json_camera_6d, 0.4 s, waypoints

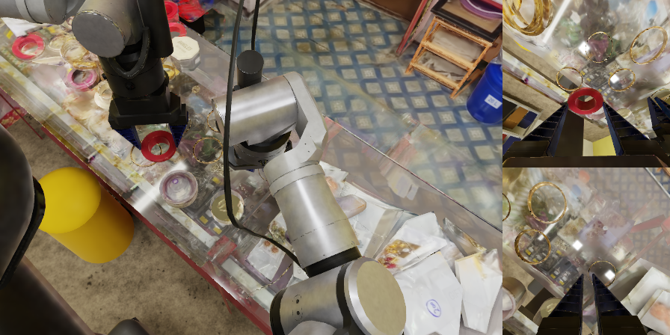R 14 1 767, -3 21 98, 100 -8 5, 19. L -180 -47 729, 1 55 83, 100 -7 4, 69. Camera 697, 0 -46 -89
{"right": {"position": [0.014, 0.001, 0.767], "rotation": [-0.084, -0.974, 0.209, 0.996, -0.076, 0.046], "gripper": 0.019}, "left": {"position": [-0.180, -0.047, 0.729], "rotation": [-0.082, -0.830, 0.551, 0.997, -0.072, 0.040], "gripper": 0.069}}

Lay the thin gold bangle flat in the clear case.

{"right": {"position": [0.014, 0.003, 0.771], "rotation": [-0.080, -0.974, 0.212, 0.996, -0.073, 0.042], "gripper": 0.016}, "left": {"position": [-0.180, -0.046, 0.729], "rotation": [-0.080, -0.834, 0.546, 0.997, -0.075, 0.032], "gripper": 0.059}}
